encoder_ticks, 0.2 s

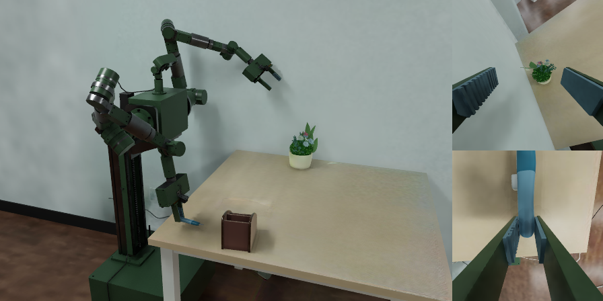R joints 46 48 -62 -127 92 47 74, 297 -425 45, 17 0 -99, -9 -100 -1, 19. L joints 89 -110 -62 -118 -64 -37 -86, 455 370 431, 78 1 -63, -31 -86 -40, 86. Camera 946 -1674 827, -32 88 -34, 94 34 0
2570,2592,1339,605,3098,2579,2893,19,3055,800,1341,704,1319,1626,1072,86

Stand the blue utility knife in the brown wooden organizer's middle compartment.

2544,2580,1421,643,3188,2561,2834,0,3055,800,1341,704,1319,1626,1072,86
